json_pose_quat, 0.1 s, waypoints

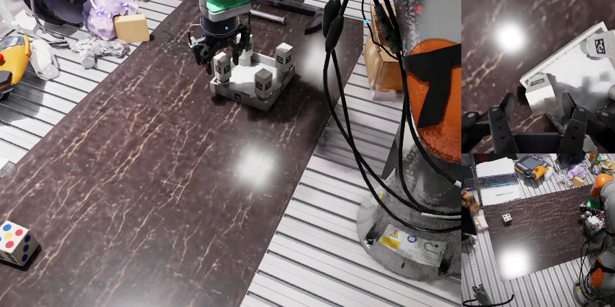R 517 -204 81, 4 -7 -100, -62 -78 3, 68. Camera 94 541 756, 31 -57 -76, -89 -45 -3
{"arm": {"position": [0.517, -0.204, 0.081], "rotation": [0.024, 0.943, -0.330, 0.029], "gripper": 0.068}}

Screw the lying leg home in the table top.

{"arm": {"position": [0.519, -0.213, 0.081], "rotation": [-0.002, 0.993, -0.114, 0.001]}}
